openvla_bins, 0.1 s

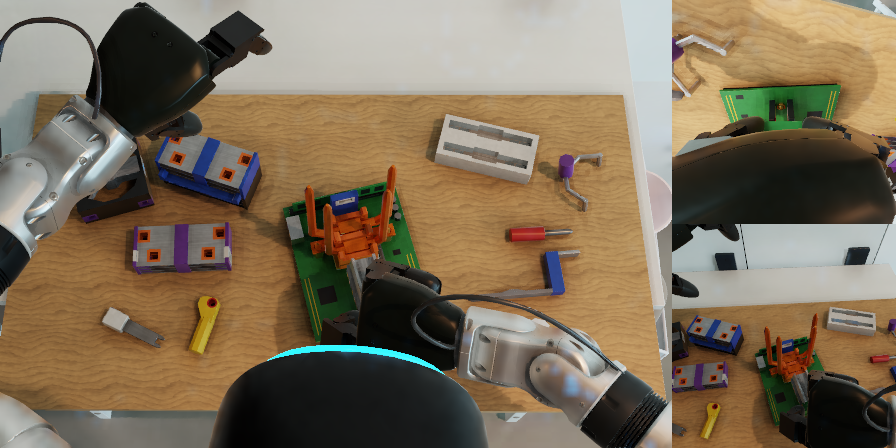R 39 85 818, -13 -2 99, -97 19 -12, 29, tips -30 66 135, -30 101 127, -56 40 57. L -91 -117 736, 43 -3 90, 64 -69 -34, 78, tips 11 38 133, 9 130 136, 43 42 57. Camera 859, -1 -38 -92

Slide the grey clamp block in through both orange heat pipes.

127 128 130 130 128 126 0 128 128 128 128 128 128 128 128 128 128 128 128 128 128 128 223 128 128 128 128 128 128 128 128 128
